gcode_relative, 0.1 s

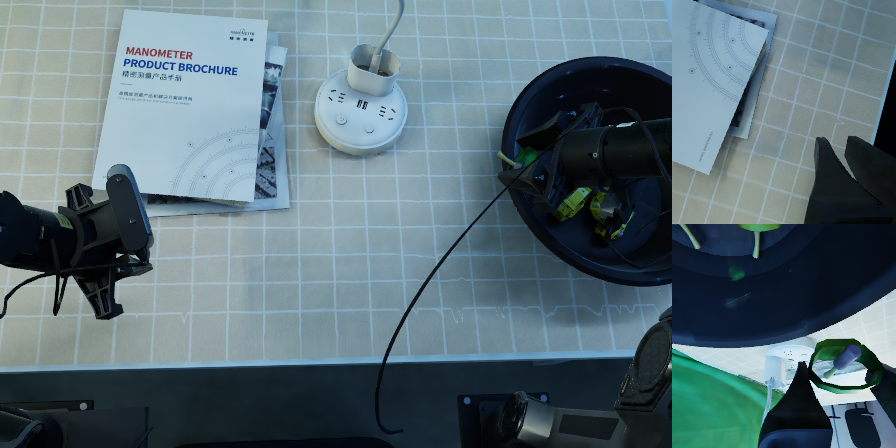R 316 -291 154, 28 48 -83, -86 51 1, 51. L 195 163 132, 13 -41 -90, -95 -32 1, 19. Camera 5 -1 851, 31 -8 -95, -1 -100 9

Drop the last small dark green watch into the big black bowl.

T1 G91 G1 X5.7 Y-22.2 Z-5.6 A0.0 B0.0 C-2.4 S40.4
